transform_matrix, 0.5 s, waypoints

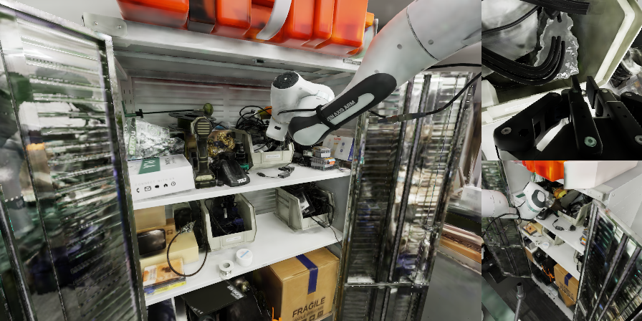R 799 -95 430, 57 -51 -64, -43 -85 29, 14. Camera 162 450 545, 86 -46 -21, -47 -88 0
matrix: 0.696 -0.430 0.575 0.799 -0.106 -0.853 -0.510 -0.095 0.710 0.295 -0.640 0.430; gripper: 0.014

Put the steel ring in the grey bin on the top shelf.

matrix: 0.771 -0.367 0.520 0.839 -0.112 -0.882 -0.457 -0.087 0.627 0.294 -0.722 0.421; gripper: 0.000
